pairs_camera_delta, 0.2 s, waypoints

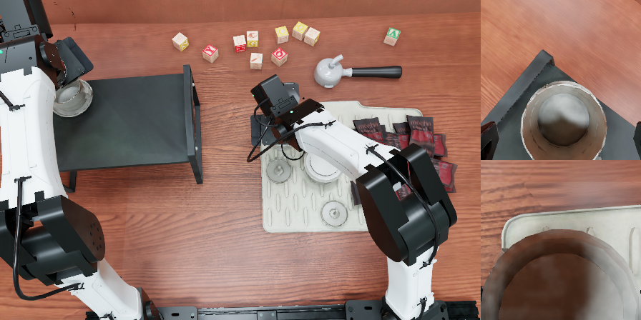R 99 -70 928, 4 -5 100, 100 -4 -4, 100. L -358 -161 765, -34 -10 94, 76 -62 21, 89. Camera 895, -3 -35 -94

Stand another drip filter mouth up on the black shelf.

R: position x=+0 y=+0 z=+0 rotation rx=+0.2 ry=+0.0 rz=+0.2 grip=-40 | L: position x=+0 y=+0 z=+0 rotation rx=+0.3 ry=+0.0 rz=+0.2 grip=+1
